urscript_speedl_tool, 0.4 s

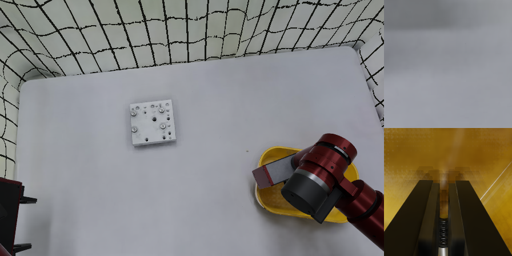R 232 686 100, -3 100 1, -94 -2 -35, 4. L -322 589 -19, 0 100 0, -5 0 100, 78. Camera 720, 3 95 30, 100 -3 0

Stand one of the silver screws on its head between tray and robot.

speedl(in_tool([0.007, 0.000, -0.035, -0.28, -0.35, -0.18]), a=5) # right
rq_move(255) # right
speedl(in_tool([0.000, 0.000, 0.000, 0.00, 0.00, 0.00]), a=5) # left
rq_move(1) # left
